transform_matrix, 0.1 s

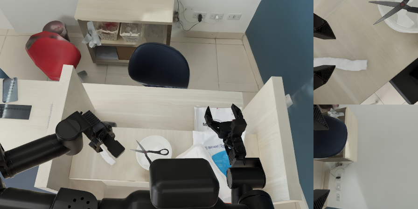R 480 -214 403, 96 17 -24, 17 -99 -3, 103. L 294 270 337, 1 -1 -100, -76 65 -1, 52. Camera -2 58 1432, 41 0 -91, 5 -100 2
right matrix: 0.245 0.166 0.955 0.480 0.015 -0.986 0.168 -0.214 0.969 -0.026 -0.244 0.403; gripper: 0.103
left matrix: -0.654 -0.756 0.011 0.294 -0.756 0.654 -0.006 0.270 -0.002 -0.012 -1.000 0.337; gripper: 0.052

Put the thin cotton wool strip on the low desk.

left matrix: -0.688 -0.726 0.000 0.272 -0.726 0.688 0.002 0.281 -0.001 0.001 -1.000 0.311; gripper: 0.050
